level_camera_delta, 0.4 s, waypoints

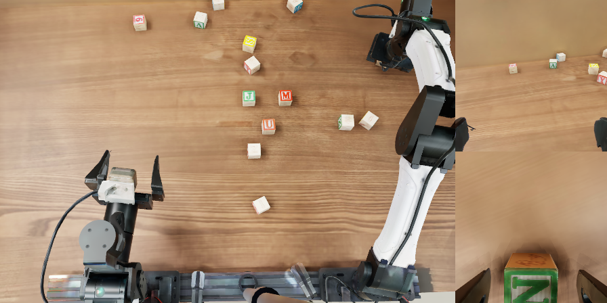R 411 883 543, 12 94 32, 94 0 -35, 61. L -190 721 220, 9 8 99, 99 7 -10, 94. Camera 902, 0 95 31, 100 0 0

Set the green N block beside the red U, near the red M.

R500500500500501500460 L500500500500500500500
